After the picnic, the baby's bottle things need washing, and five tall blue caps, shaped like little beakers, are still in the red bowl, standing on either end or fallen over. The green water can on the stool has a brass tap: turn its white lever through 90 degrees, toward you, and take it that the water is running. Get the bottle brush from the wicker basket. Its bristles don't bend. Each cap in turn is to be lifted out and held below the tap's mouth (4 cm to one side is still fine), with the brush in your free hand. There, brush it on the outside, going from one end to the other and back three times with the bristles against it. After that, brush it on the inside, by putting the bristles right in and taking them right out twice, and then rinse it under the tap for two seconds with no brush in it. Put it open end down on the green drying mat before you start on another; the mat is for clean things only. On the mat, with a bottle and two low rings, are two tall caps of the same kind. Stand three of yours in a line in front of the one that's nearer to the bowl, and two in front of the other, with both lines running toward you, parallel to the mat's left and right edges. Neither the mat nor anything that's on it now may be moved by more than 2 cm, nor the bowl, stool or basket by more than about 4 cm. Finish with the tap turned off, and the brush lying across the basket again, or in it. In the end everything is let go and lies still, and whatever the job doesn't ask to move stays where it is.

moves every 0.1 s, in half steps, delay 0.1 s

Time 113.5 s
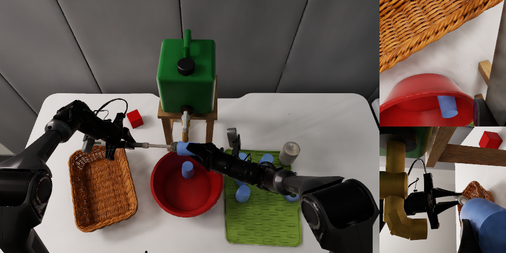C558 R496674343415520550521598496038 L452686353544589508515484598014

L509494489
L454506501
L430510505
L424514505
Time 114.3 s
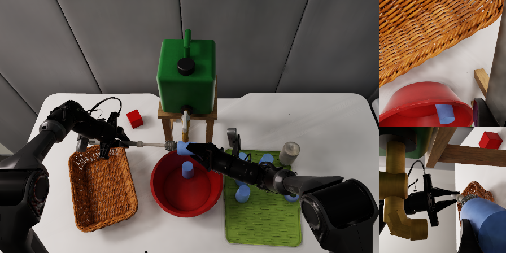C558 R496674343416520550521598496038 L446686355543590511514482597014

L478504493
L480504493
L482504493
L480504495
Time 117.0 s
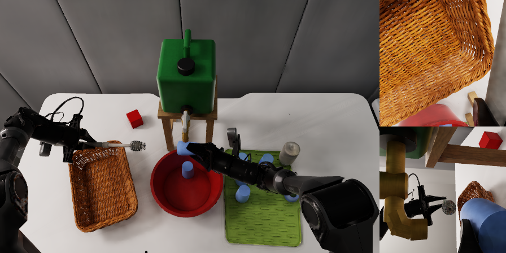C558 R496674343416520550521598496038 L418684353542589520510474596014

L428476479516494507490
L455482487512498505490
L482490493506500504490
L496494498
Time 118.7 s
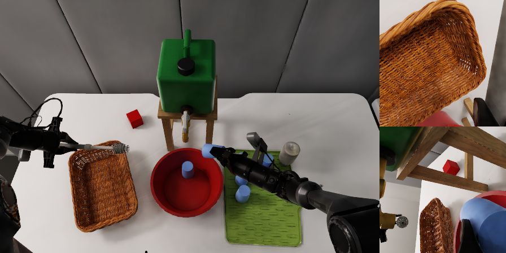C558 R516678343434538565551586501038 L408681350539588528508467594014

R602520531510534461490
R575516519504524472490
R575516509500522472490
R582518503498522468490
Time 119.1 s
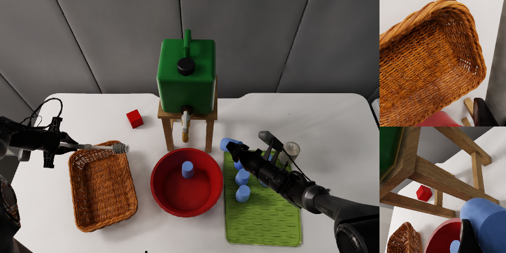C558 R529680348452544576565576497038 L408681350539588528508467594014

R574516499498520472490
R580520493494520470490
R583520489492520468490
R573520487492518472490
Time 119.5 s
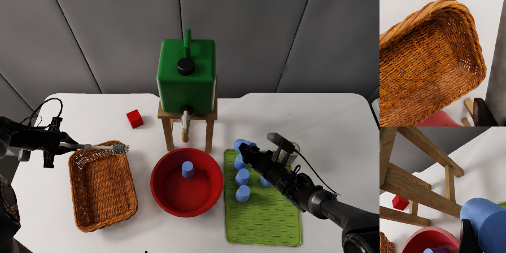C558 R539682347466551579576564491038 L408681350539588528508467594014

R577522479488518471490
R580524473486518469490
R572522473486516473490
R570528463482514473490
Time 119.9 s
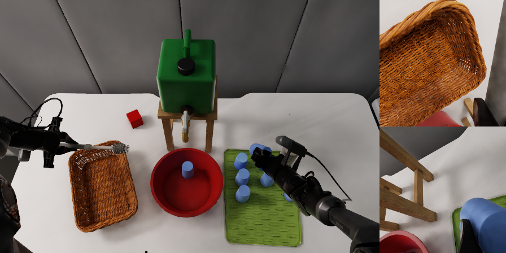C558 R549684345480558579584552484038 L408681350539588528508467594014

R571530453476512473490
R561528458478510477490
R553532446472506478490
R546534435467502478490
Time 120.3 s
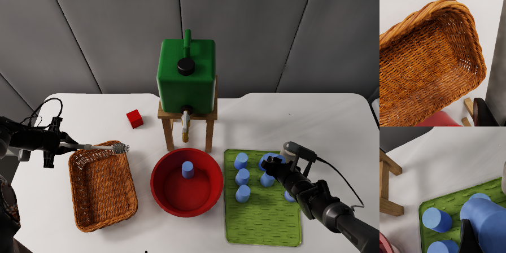C558 R561688338494568573590535475038 L408681350539588528508467594014

R536530444471502484490
R520532435465496490490
R503534428462488494490
R475532423460478505490
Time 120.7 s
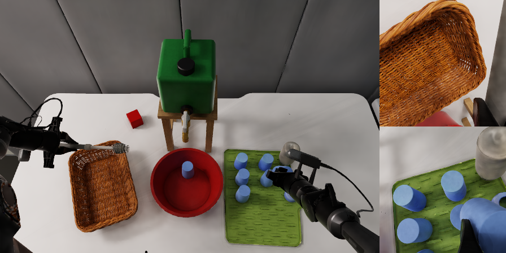C558 R565693329500578562594522472038 L408681350539588528508467594014

R449528427461472513490
R428514441469468520490
R417504453474466526490
R436496474485474521490
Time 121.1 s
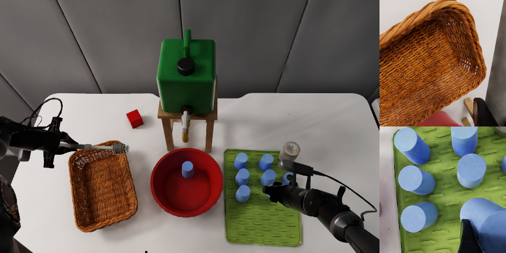C558 R558697318488589544596522482038 L408681350539588528508467594014

R451496489489480513490
R462500496490482507490
R486508507491486491490
R509520511491492479490
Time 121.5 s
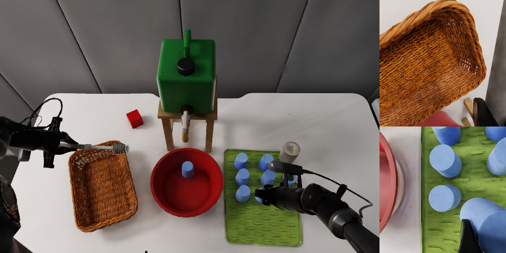C558 R551696316478590538596527493038 L408681350539588528508467594014

R529528514490498471490
R537532518492500466490
R535540520494500470490
R529542520496500474490
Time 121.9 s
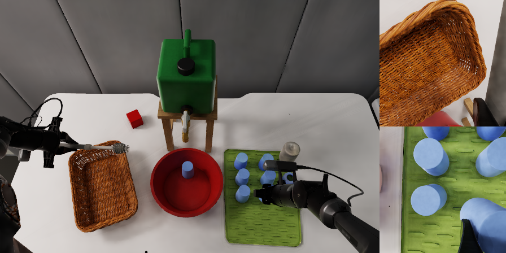C558 R555700317491594534599511496038 L408681350539588528508467594014

R521540519497500480490
R511536513497502488490
R505532510
R502528506
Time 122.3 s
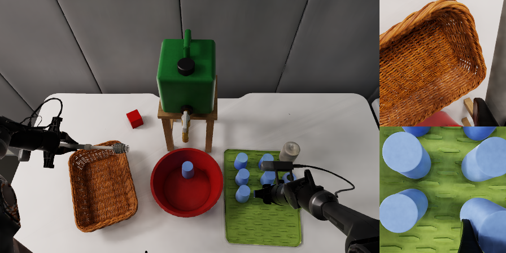C558 R558706319501595532600500497038 L408681350539588528508467594014

R502526502
R502526498
R502528494
R502528494
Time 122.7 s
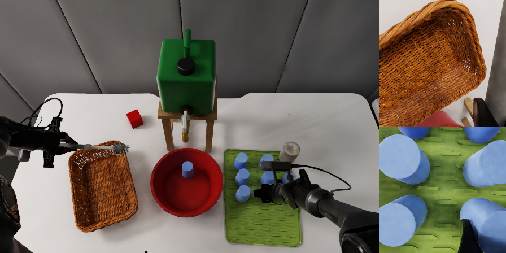C558 R558709321501594534600500497038 L408681350539588528508467594014

R502524494
R502518494
R503512492
R503510492
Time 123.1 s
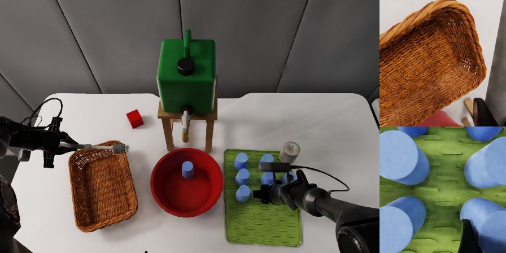C558 R558711321501594534600500497038 L408681350539588528508467594014

R501510492
R501510492
R502508494
R502506494
R502504496
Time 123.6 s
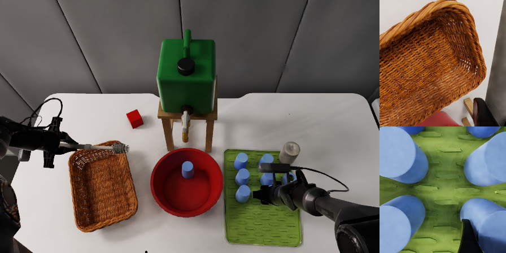C558 R558712320501594533600500496038 L408681350539588528508467594014

R502502498
hold
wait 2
R500500500500498498519
R500500500500500500519
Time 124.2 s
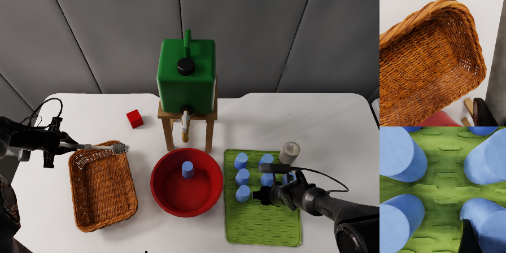C558 R559712320502595532600500496039 L408681350539588528508467594014

R500500500500500500516
hold
hold
hold
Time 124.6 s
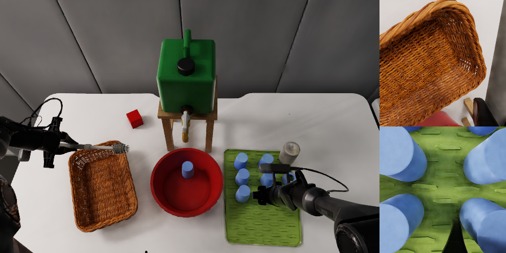C558 R559712320502595532600499496055 L408681350539588528508467594014

hold
R498464494506496500500
R497428488510492499500
R470422496512490501500
R442436506512488501500
R435454514510492501500
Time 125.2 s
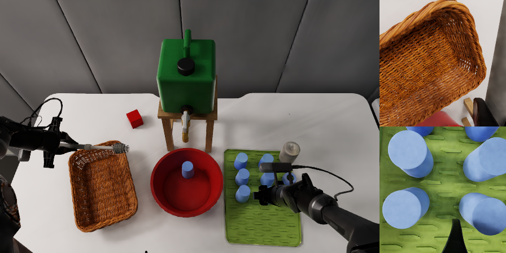C558 R556704318501594535600499500055 L408681350539588528508467594014

R429466525512494501500
R424476529512496501500
R416482534510496501500
R440490526508498501500
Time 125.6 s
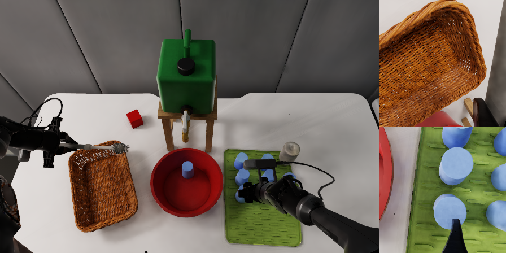C558 R544700321499592539600500504055 L408681350539588528508467594014

R439492524506496500500
R432492526506496500500
R418492529508496501500
R437492524508496501500
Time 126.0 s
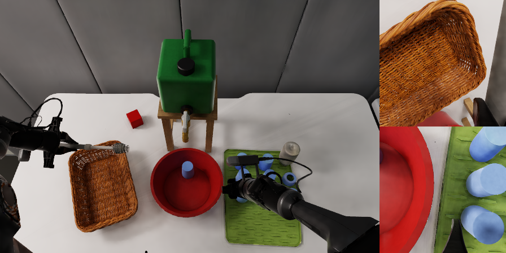C558 R533700324498591541600500506055 L408681350539588528508467594014

R437492524506496502500
R430492527506496500500
R416490532508496499500
R435490524508496499500
